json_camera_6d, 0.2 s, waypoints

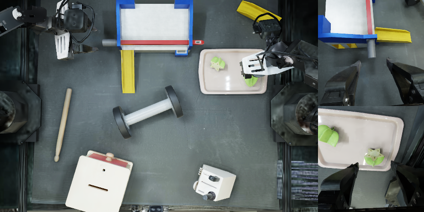R 296 -106 788, -2 3 100, 99 -13 2, 60. L -190 -196 753, 63 2 77, 1 100 -4, 51. Camera 854, 1 -3 -100
{"right": {"position": [0.296, -0.106, 0.788], "rotation": [-0.134, -0.991, 0.028, 0.991, -0.133, 0.021], "gripper": 0.060}, "left": {"position": [-0.190, -0.196, 0.753], "rotation": [0.773, -0.037, -0.633, 0.013, 0.999, -0.043], "gripper": 0.051}}

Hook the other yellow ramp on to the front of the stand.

{"right": {"position": [0.293, -0.125, 0.785], "rotation": [-0.226, -0.974, 0.015, 0.973, -0.226, 0.042], "gripper": 0.061}, "left": {"position": [-0.190, -0.196, 0.753], "rotation": [0.774, -0.036, -0.633, 0.012, 0.999, -0.041], "gripper": 0.052}}
